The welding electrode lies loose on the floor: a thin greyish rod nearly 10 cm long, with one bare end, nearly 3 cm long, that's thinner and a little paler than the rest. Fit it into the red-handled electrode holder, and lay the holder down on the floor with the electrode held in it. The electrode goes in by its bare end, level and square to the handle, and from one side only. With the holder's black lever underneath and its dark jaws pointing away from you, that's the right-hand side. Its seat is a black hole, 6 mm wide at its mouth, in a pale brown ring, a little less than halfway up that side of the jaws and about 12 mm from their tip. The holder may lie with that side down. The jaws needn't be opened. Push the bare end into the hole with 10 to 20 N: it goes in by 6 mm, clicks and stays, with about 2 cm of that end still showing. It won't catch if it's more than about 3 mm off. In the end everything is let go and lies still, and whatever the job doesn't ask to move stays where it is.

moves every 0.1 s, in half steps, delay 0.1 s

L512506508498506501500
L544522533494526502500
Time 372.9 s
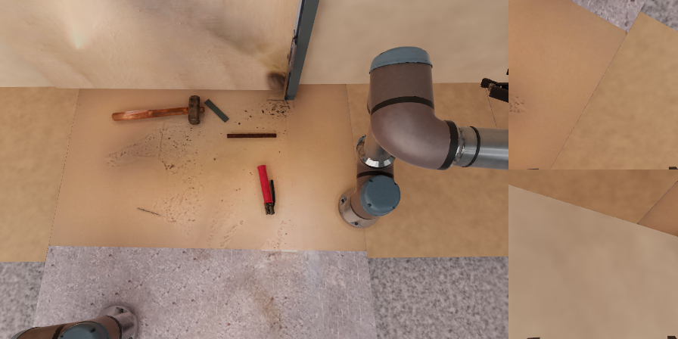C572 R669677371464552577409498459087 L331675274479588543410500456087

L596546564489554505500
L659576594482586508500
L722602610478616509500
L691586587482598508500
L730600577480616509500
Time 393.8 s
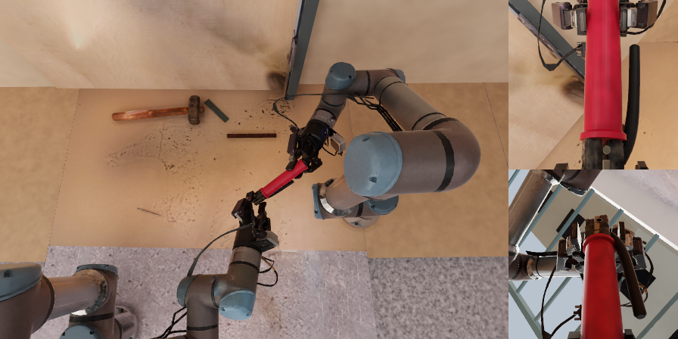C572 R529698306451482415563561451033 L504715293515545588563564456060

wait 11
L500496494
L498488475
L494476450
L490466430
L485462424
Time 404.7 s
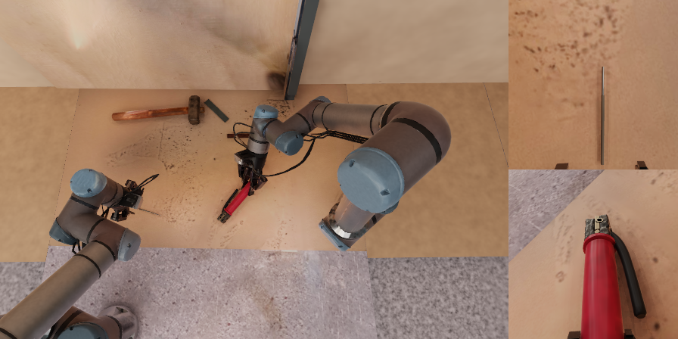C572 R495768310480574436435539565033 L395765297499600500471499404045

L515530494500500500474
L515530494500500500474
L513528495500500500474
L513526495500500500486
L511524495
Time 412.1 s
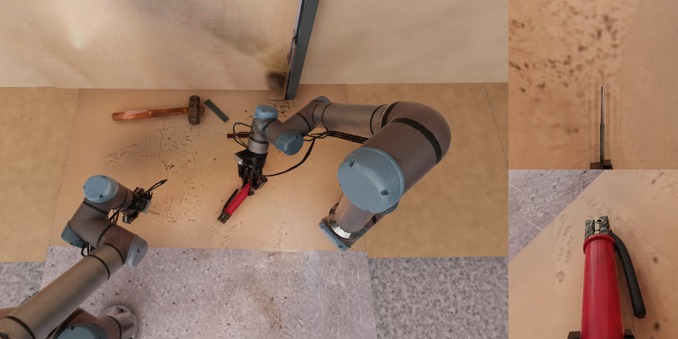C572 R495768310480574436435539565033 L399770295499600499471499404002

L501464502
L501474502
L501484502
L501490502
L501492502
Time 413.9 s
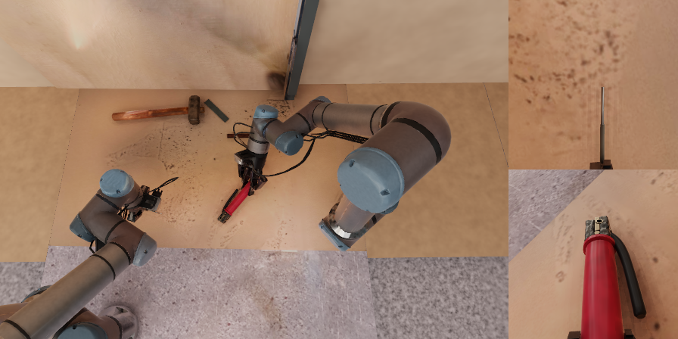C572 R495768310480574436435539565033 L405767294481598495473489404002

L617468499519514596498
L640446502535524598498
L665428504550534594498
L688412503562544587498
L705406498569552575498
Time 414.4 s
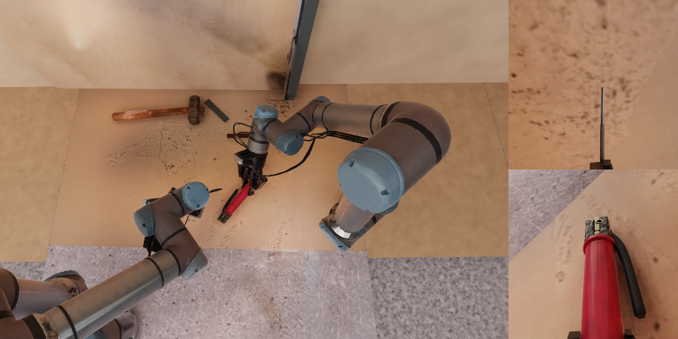C572 R495768310480574436435539565033 L424760294436576511469489406002

L713404491569558562498
L707412482565558546498
L685426476555552533498
L644444476542542522498
L596464481527528513498
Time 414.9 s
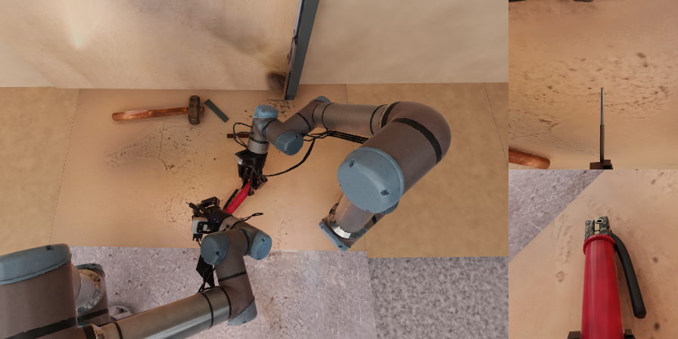C572 R495768310480574436435539565033 L451748293427548549447505415002

L555480487514516507498
L529490492508508503498
L514496496
L506500498
hold
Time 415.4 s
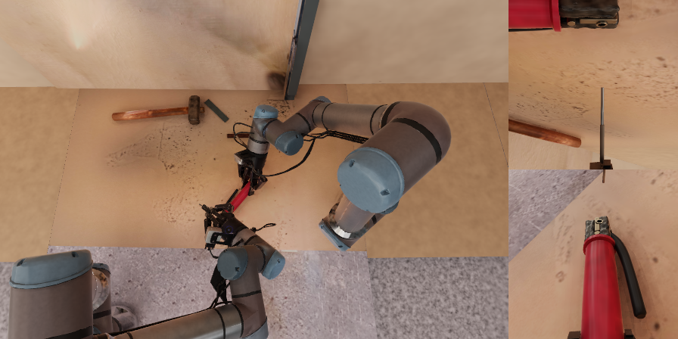C572 R495768310480574436435539565033 L460745291430541559439510421002

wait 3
L509520496
L524552490
L531568487
L528560488
L522544491
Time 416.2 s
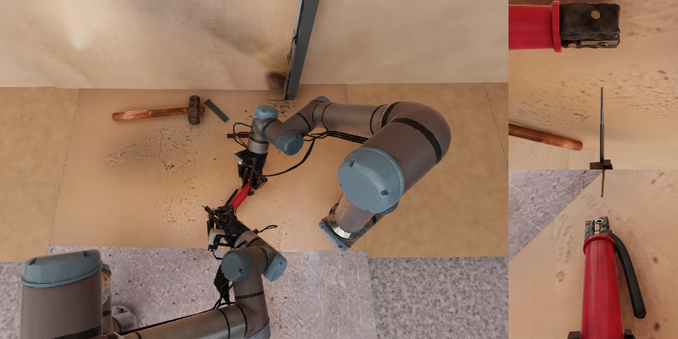C572 R495768310480574436435539565033 L462749291430540560439511422002

L513526495
L507512497
L504506498
hold
hold
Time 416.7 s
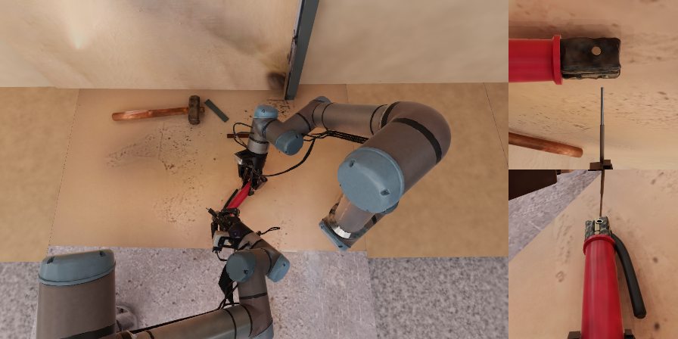C572 R495768310480574436435539565033 L464754289430540559439511421002

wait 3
L501500497
L501502497
L502504499
L502506499
L502506499
L502506499
L502506499
L502504499
L502504499
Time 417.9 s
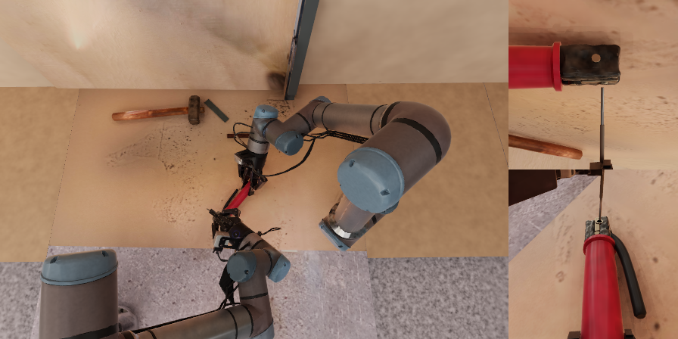C572 R495768310480574436435539565033 L465755289430540559439511421002

L502504499
L502504499
L502504499
L502504499
L502504499
L502504499
L502504499
L502504499
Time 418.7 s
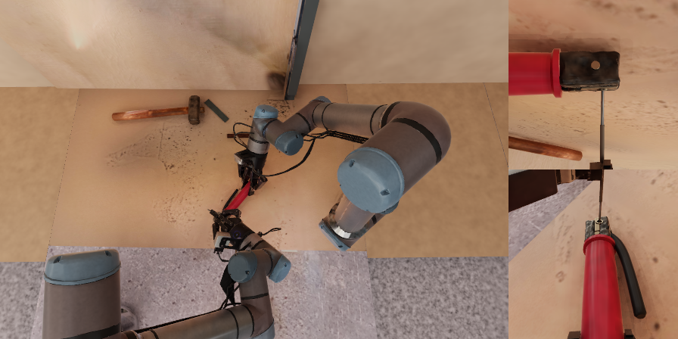C572 R495768310480574436435539565033 L465756289430540559439511421002

hold
L502502499
hold
hold
L502502499
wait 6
L500500500
L500498500
L498496501
L498494501
L498494501
L498492501
L496492502
L496492502
L496494502
L496494502
L496494502
L498494501
L498494501
L498496501
L498496501
L498496501
L498496501
L498496501
hold
hold
hold
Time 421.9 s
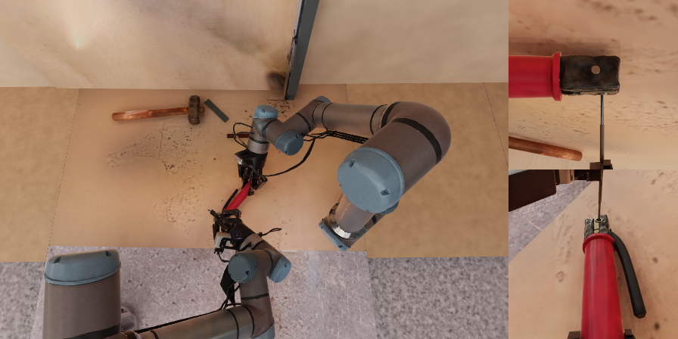C572 R495768310480574436435539565033 L465755289430541559439511421002

hold
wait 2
L500502500500500500522
L500502500500500500522
L500500500500500500522
L502500499500500500522
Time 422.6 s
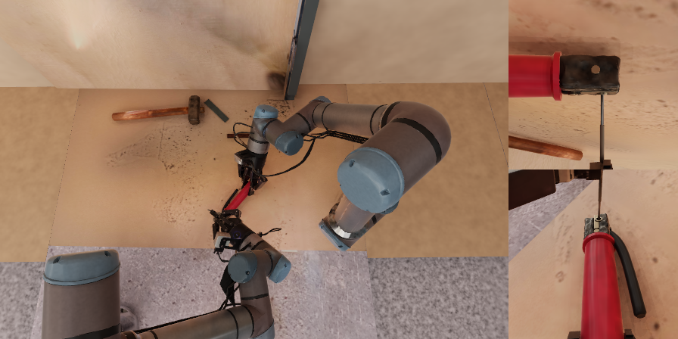C572 R495768310480574436435538565033 L465755289430540559439511421012

L507492495500500500520
L511484491500500500509
R500502500 L518476486500500500532
R500502500501500502490 L523468482500500500532
R500502500502500504490 L525464481500500500526
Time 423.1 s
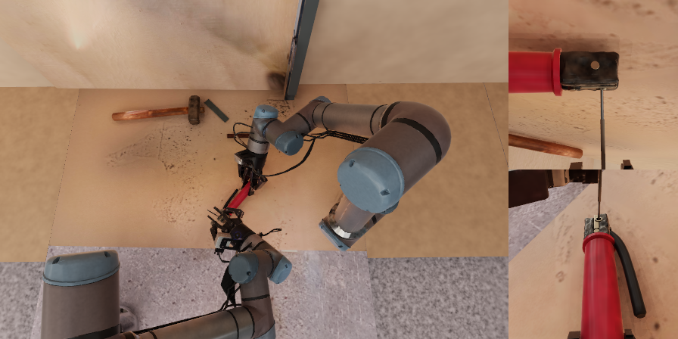C572 R495768310480574436435539565033 L466753288430540559439510422032

L526464480500500500523
R500502500502500506490 L525464481500500500512
L519472483
R500500500503500507490 L519474483499500498524
R498502501504500509490 L518476486499500498524
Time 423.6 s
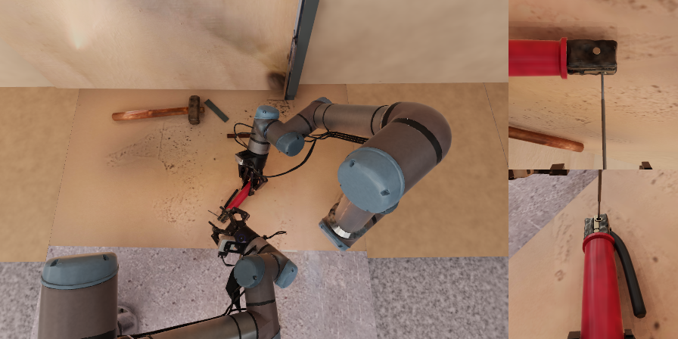C572 R495769310478574437434537566033 L469748286430540560439510422055

R498502501505500511490 L518476486499500498524
R498502501505498511490 L518476486499500498524
R498502501505498511490 L516478487500500500512
R498502501505498511490 L514480487
R498502501505500511490 L514482487
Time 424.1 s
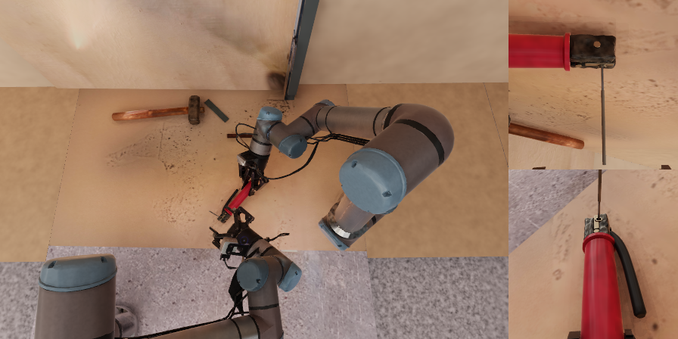C572 R495769310475575438432532566033 L471745284430540559439510422079

R497502499504500509490 L513484490
R497500499504500509490 L513484490
R497500499503500507490 L511486491
R500500500502500506490 L510490492
R498500501503500507490 L508490494499500498508
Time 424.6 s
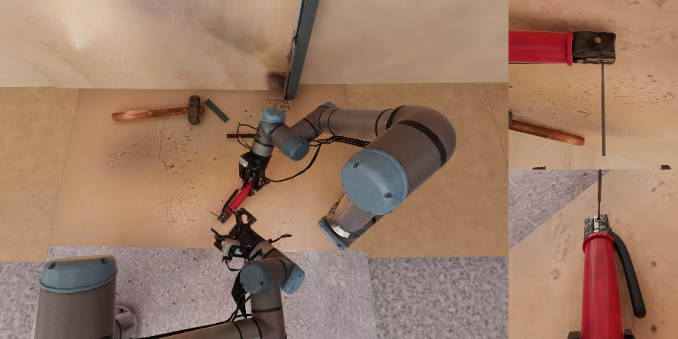C572 R495770310472575440431528566033 L473742282430540560439510422079

R498502501505500511490 L508492494499500498508
R498502501505500513490 L508492494499500498508
R498502501505500513490 L508492494499500498508
R498502501505498513490 L508492494
R498502501505498513490 L507492495
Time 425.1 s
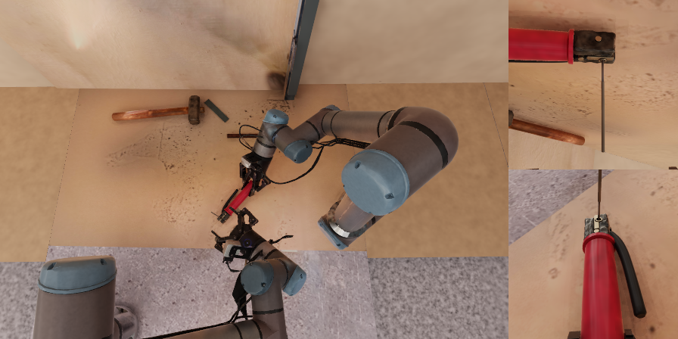C572 R495770310468574441429523567033 L473741282430540559439510422087

R498502501505498513490 L507492495
R498502501505500511490 L507492495
R498502501505500511490 L507494495
R498502501504500509490 L507494495
R498502501505500513490 L505496496
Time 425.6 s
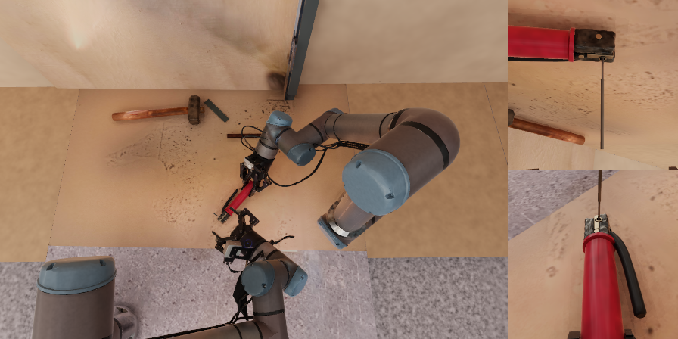C572 R495771310464574443428517567033 L474740281430540559439510422087

R498504501508498518490 L505498496
R498504501509498522490 L503498497
R498504501509498522490 L503500497
R498504501509498522490
R498504501509500520490
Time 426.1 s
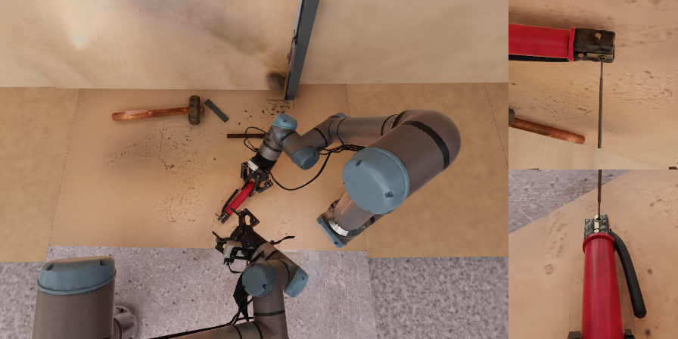C572 R495771310458572445426507567033 L474740281430540559439510422087

R497502499506500515490
R497502499505500511490
R499500498503500507490
hold
R500500500501500502519
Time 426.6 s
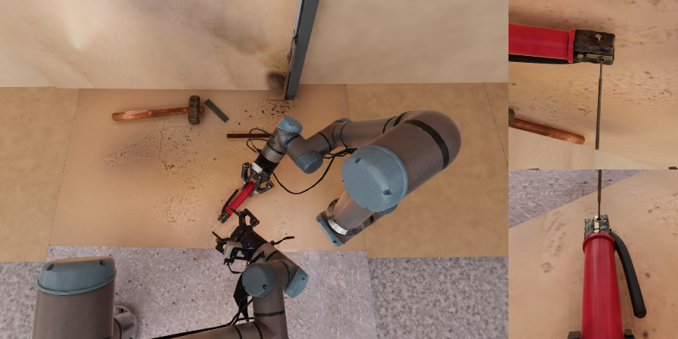C572 R495772310453571447426501567033 L474740281430541559439510422087

R500500500501500502519
R498500501500500500519
R498500501500500500519
R498500501500500500518
R500498500
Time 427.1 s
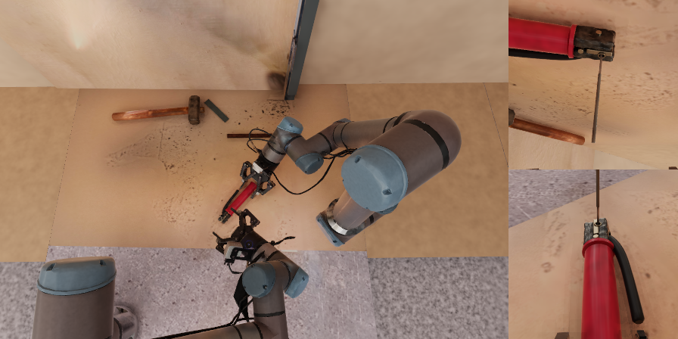C572 R495772310453571447426500567051 L475740281431541559439510422087

R502488504500500500508
R504476505500500500508
R505472507500500500508
R506464508500500500527
R507460510500500500522
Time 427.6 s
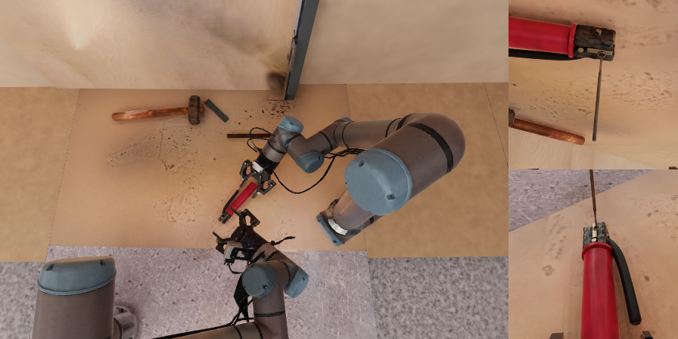C572 R495769311453571447426501567059 L475740281431541559439510422087

R509456511501500502520
R509454511503500501520
R509452511503500501508
R509458511
R509456511500500500508
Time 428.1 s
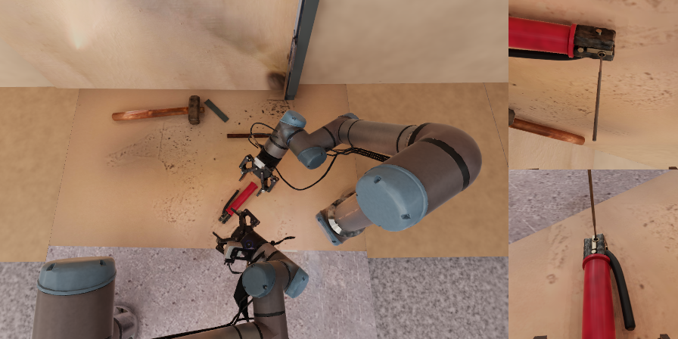C572 R496763312453571448426500567079 L475740281431541559439510422087

R509456511500500500508
R508462510500500500508
R505472507500500500508
R504482505
R502490504
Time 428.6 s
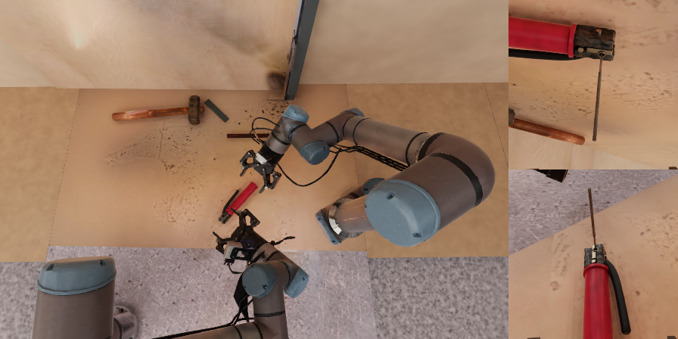C572 R498757313453571447426501567087 L474740281431541559439510422087

R501494502
hold
hold
hold
hold
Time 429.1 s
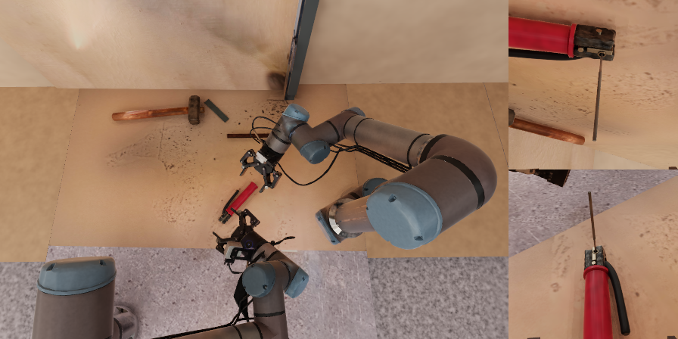C572 R498757313453571447426501567087 L474740281431541559439510422087

hold
hold
hold
hold
hold
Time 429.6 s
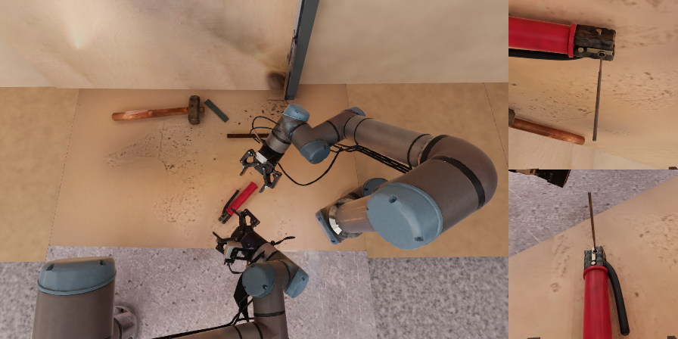C572 R498757313453571448426500567087 L474740281431541559439510422087

hold
hold
hold
hold
hold
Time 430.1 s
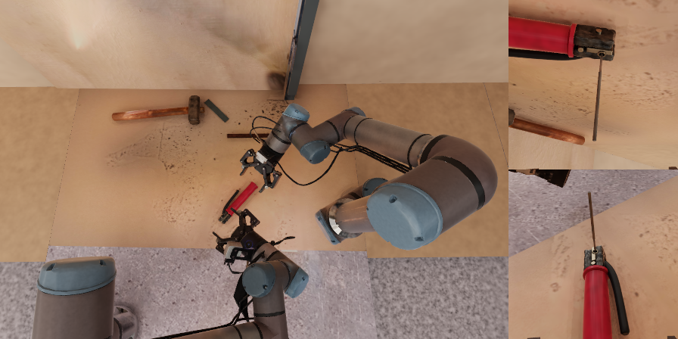C572 R498757313453571448426500567087 L474740281431541559439510422087

done
